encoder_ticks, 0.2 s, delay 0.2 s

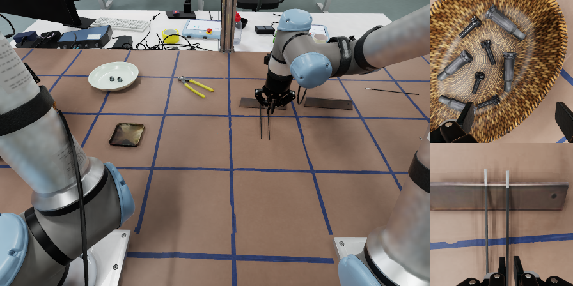R joints 101 -69 113 -141 -91 14, 533 -142 50, 12 -1 -99, -6 -100 0, 12. L joints -46 -105 -108 -58 90 2, 475 654 113, 0 0 -100, 67 -74 0, 88. Camera -90 41 591, 65 1 -76, 2 -100 1
3194,1262,3331,446,1007,2211,12,1527,853,823,1389,3075,2069,88

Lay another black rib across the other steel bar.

3135,1178,3288,567,1014,2152,36,1527,853,823,1389,3075,2069,89
